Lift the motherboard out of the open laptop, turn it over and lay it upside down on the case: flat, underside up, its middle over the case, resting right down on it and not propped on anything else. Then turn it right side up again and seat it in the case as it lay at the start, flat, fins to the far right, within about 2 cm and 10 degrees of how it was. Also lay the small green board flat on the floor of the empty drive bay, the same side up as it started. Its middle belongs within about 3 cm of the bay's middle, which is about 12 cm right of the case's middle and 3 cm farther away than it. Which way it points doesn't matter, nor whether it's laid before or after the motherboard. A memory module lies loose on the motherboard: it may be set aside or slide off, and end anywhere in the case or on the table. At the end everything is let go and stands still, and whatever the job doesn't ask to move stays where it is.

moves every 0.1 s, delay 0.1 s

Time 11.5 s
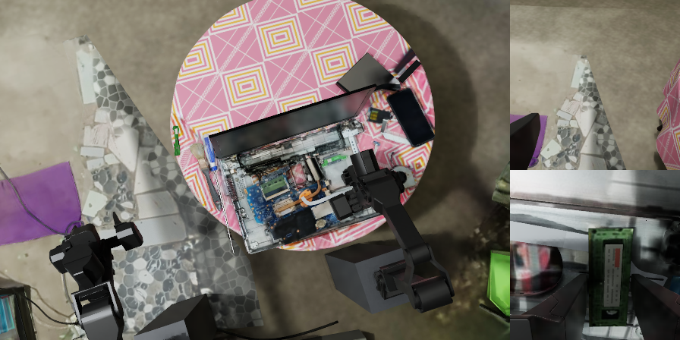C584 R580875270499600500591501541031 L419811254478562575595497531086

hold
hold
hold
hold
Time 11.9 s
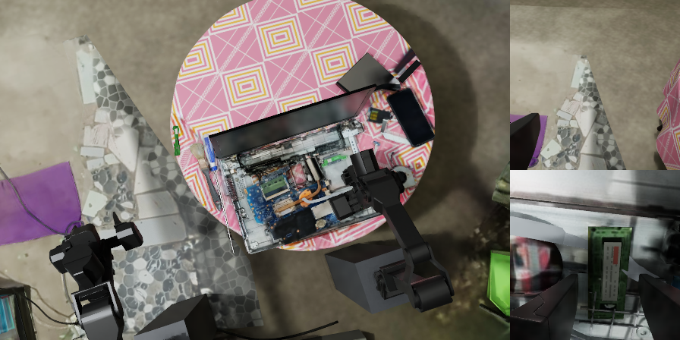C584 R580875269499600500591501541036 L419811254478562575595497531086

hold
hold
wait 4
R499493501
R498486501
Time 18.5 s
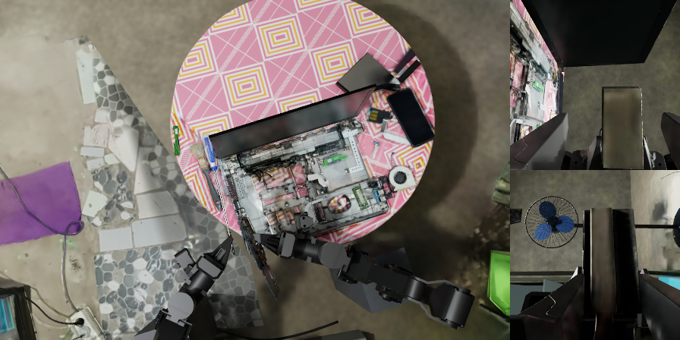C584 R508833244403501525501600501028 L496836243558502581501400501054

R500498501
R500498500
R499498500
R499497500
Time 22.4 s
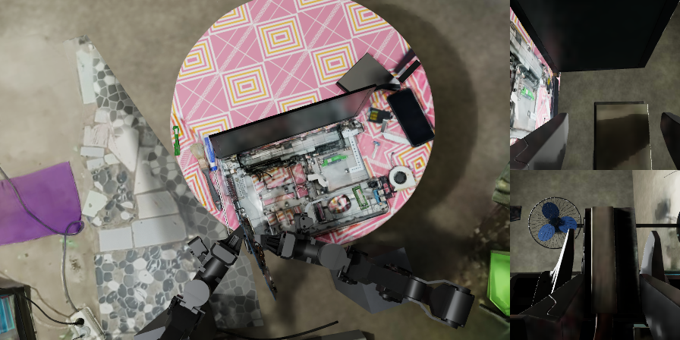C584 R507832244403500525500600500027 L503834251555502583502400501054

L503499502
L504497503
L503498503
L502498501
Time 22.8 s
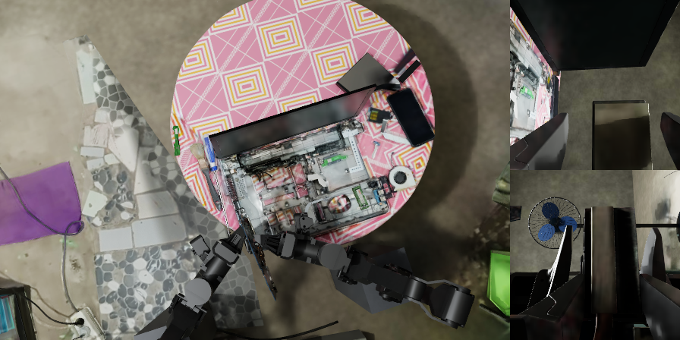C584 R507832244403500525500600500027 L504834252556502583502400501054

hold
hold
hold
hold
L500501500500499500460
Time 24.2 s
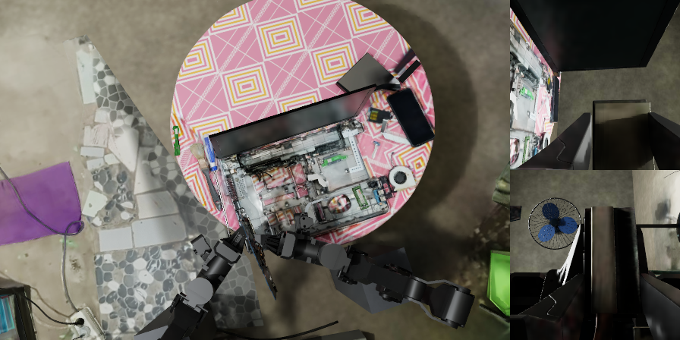C584 R507832244403500525500600500027 L505834252555502583502400501027

R501501500500500500526
R501501499500500500505
R508501498
R515501498
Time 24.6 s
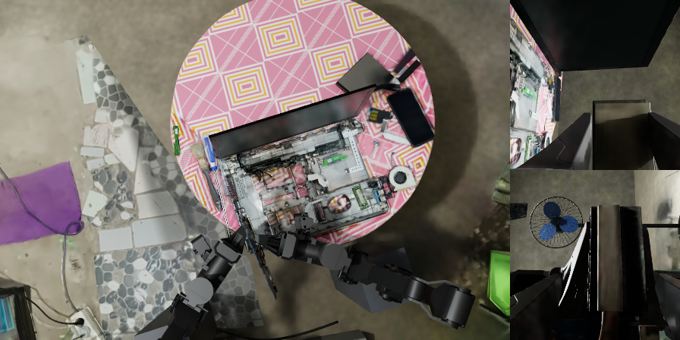C584 R508831244403499525500600501055 L505834252555503583503400501027

R524501506501504498500
R530500515502507497500
R529500533504514495500 L501503504498500503490
R525498548505519494500 L501507509497499507490
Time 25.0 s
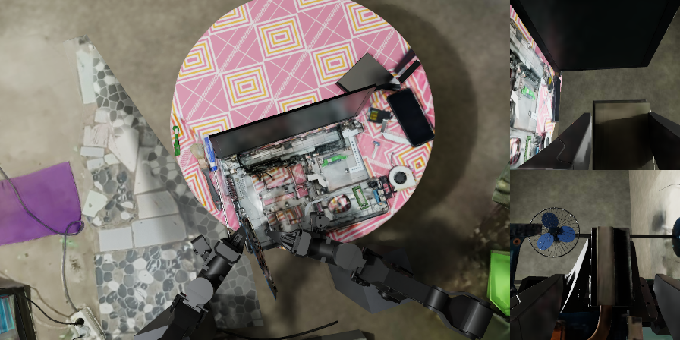C584 R518831248405502532503600502054 L505834252555503583503400501027

R526496555506521492500 L501513517495498514490
R530496556506521492500 L501519523492498520490
R535496553505521491500 L499520523490499523490
R538497551504521491500 L497521521490500524490
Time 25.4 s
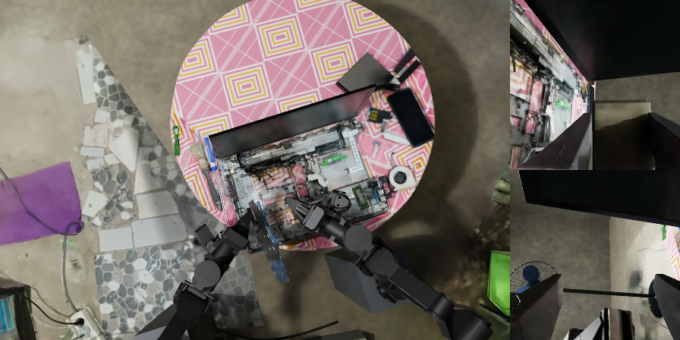C584 R529830269418508557515599508054 L505841259551522583524404510027

R542496547503521490500 L494520517489501524490
R546496544503521490500 L492519514489502524490
R549495539502520489500 L489516510488503523490
R552495536502520489500 L487515506488505523490
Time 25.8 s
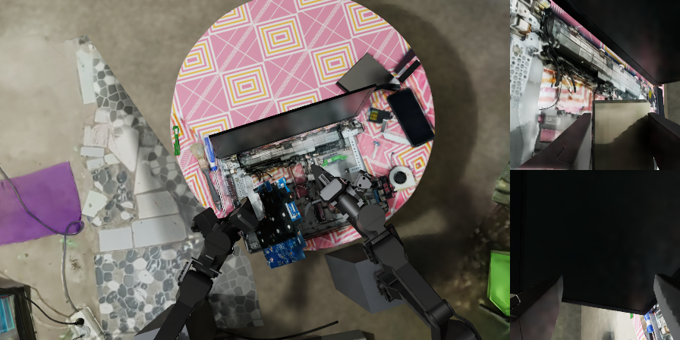C584 R547829287440515579530595505054 L502849265541550576555420523027

R555495530501520490500 L488513505487505522490
R558496527500520490500 L490513506487505522490
R559495521498519490500 L497514512489503523490
R560495517498519489500 L503517517490502524490
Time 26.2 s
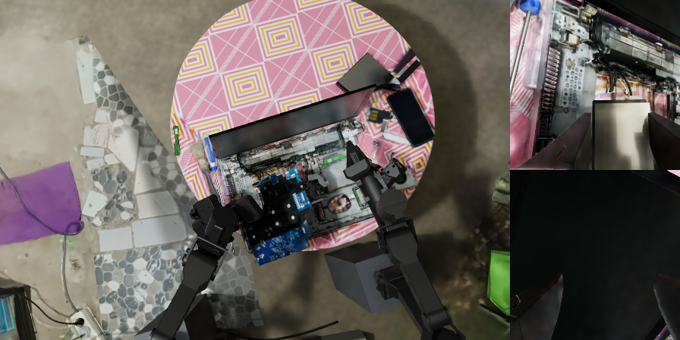C584 R570827299467522592544590495054 L497854267527573562578445530027

R560495511498519489500 L507520519491502525490
R559496507497518490500 L508521519491503524490
R544495503498513493500 L509521517492504524490
R530498501498509495500 L508521514493504524490
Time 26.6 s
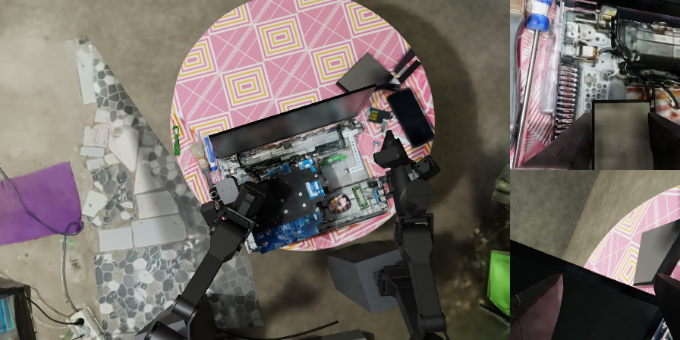C584 R593825303494528596553582479054 L500862275502586551593479531027

R513499501499504498500 L506522509495503519490
R504499500 L504524506496503514490
L502518503498502507490
L501512501
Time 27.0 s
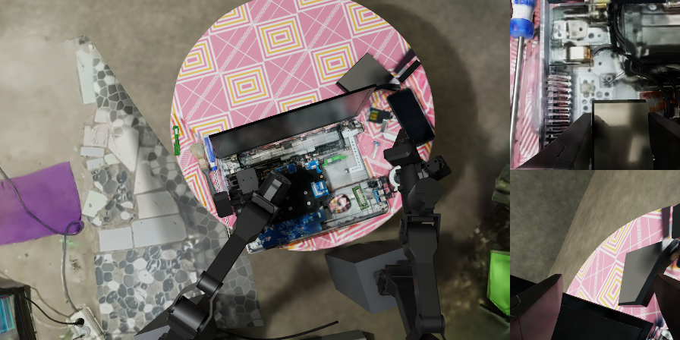C584 R598824303500529596554580475054 L502871278484588546596504526027

L499506500
hold
hold
hold
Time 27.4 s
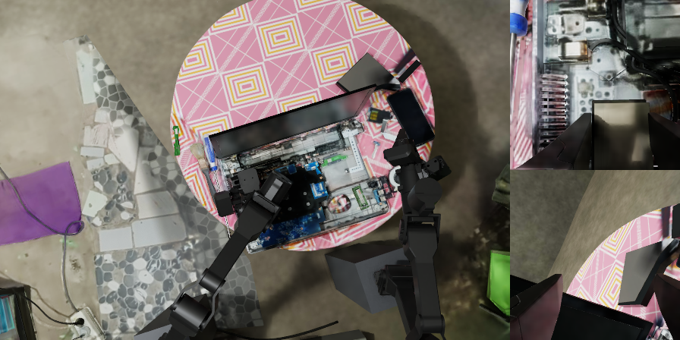C584 R598825303500530596554580475054 L502874278483587546597505526027

hold
L500502499
L500503500
L499504500
L500504500
L500503500
L500504500
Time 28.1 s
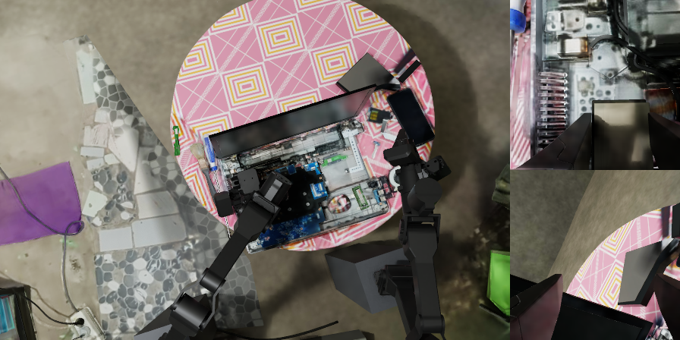C584 R598825303500530596554580475054 L502875278483587546597505526027

L500505500
L500505500
L500500500
hold
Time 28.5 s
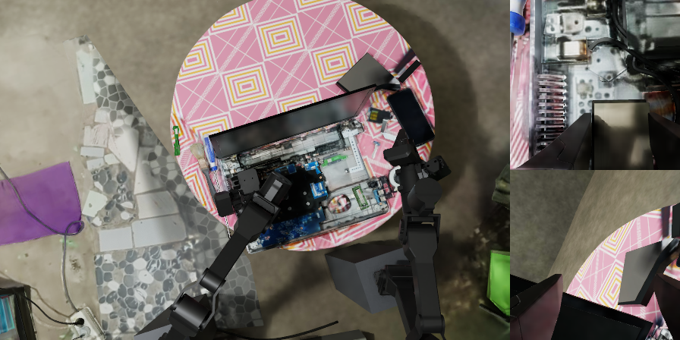C584 R598825303500530596554580475054 L502875278483587547596505526027

hold
L500502500
L500502500
L500501500501500500523
L500500499500500500523
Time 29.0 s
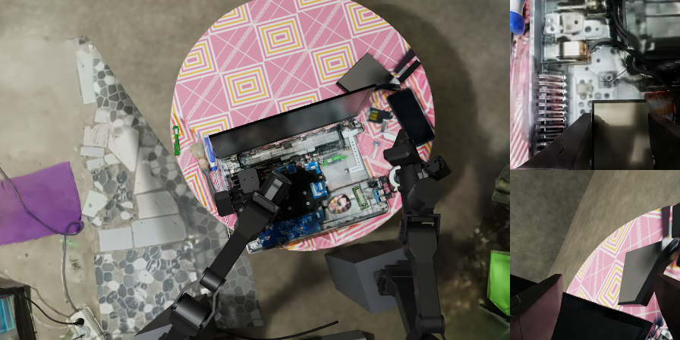C584 R598825303500530596554580475054 L502875278483587546596505526027

L499500500500500500522
hold
L500495499
L501489498
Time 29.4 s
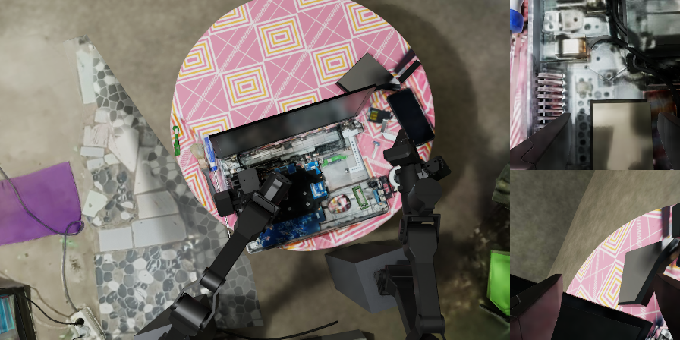C584 R598825303500530596554580475054 L502875278484587546596504526050

L493480501502501500500
L485476503503502500500
L467479510505503500500
L455484515506505501500
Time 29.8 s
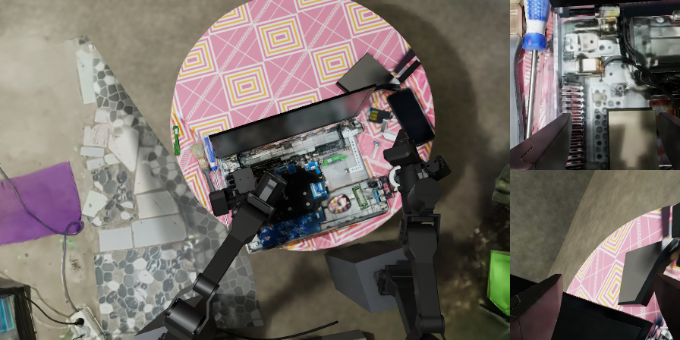C584 R598825303500530596554580475054 L498868279485586549597503524050

L446490519508506501500
L444493520508506501500
L444501519508506500493
L444506518509506500493
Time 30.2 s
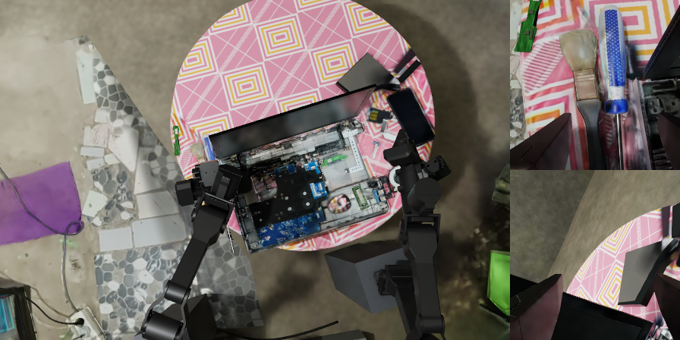C584 R598825303500530596554580475054 L477864287489581558598501517047

L446512517509506501491
L448513517508506501493
L462510512505505501500
L475507508504503501500
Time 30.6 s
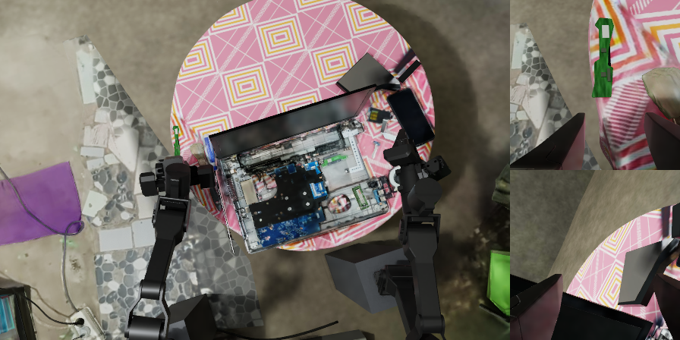C584 R598825303500530596554580475054 L455869293494574567600499509035

L490503503
L497501501
hold
hold
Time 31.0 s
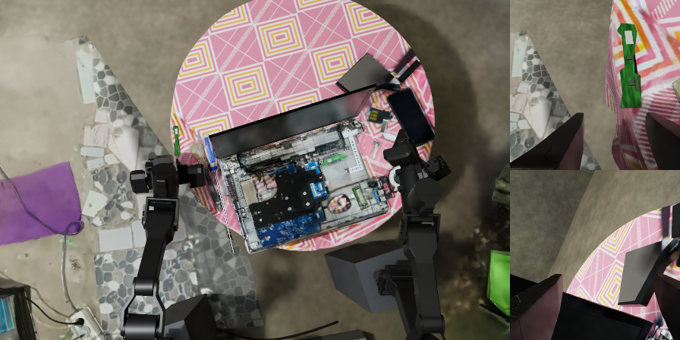C584 R598825303500530596554580475054 L451870295495573569600499508036

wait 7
L501500504500503499500
L502501508500505500500
L504502518500510500500
L507505524499513500500
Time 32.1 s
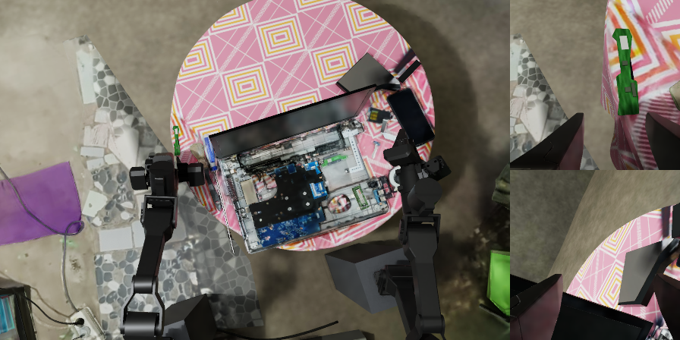C584 R598824303500530596554580475054 L452870297499572569600499503036

L507507521500512500500
L507509516500510500500
L505508508500506500500
L503505504
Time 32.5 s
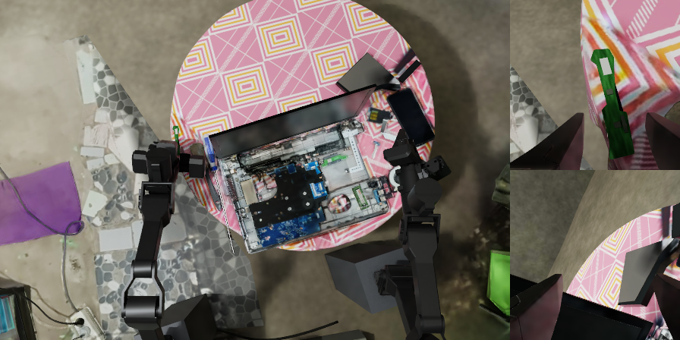C584 R598824303500530596554580475054 L454873305510573568599498488036

L501504500
hold
hold
hold
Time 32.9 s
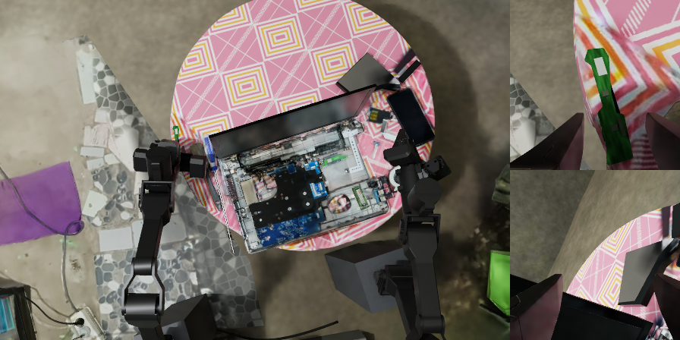C584 R598824303500530596554580475054 L455875305511573568599498486036

hold
L500502500
L500503500
L500503500
L500505500
L500505500
L500504500
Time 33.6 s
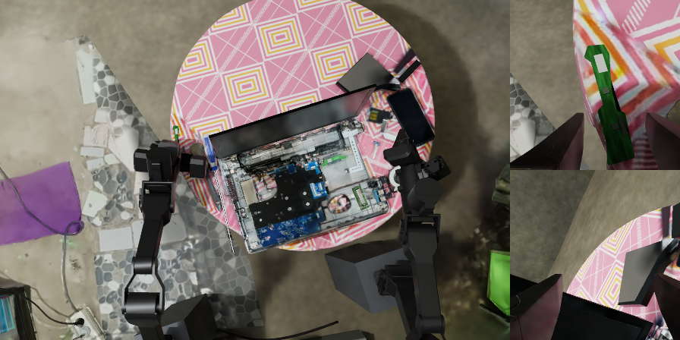C584 R598824303500530596554580475054 L455876305511573568599498486036

L500505500
L499506500
L500505499
L500504500
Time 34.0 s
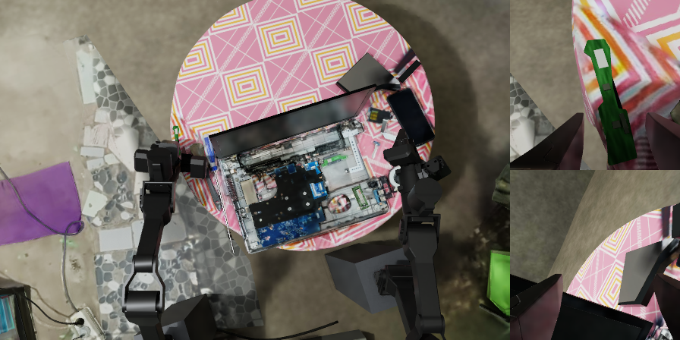C584 R598824303500530596554580475054 L455878305511573568599498486036

L500500500
L500500500
hold
hold
